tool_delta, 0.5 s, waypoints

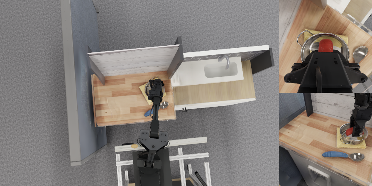R 73 1251 159, 0 100 2, 61 1 -79, 28. Camera 1293, 0 99 11, 100 0 0

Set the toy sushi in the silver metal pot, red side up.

R498500511499499499472
